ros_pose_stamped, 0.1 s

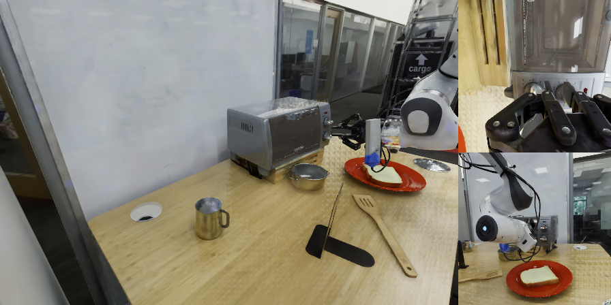R 665 -275 158, 97 -3 -22, 22 -3 97, 25. Camera 299 564 444, 70 -58 -41, -64 -77 -1
pose: {position: {x: 0.6655, y: -0.2748, z: 0.1581}, orientation: {x: 0.568, y: 0.537, z: 0.442, w: 0.441}}
gripper: {position: 0.0247}

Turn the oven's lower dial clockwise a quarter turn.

pose: {position: {x: 0.6568, y: -0.3046, z: 0.1255}, orientation: {x: 0.555, y: 0.506, z: 0.471, w: 0.463}}
gripper: {position: 0.0405}
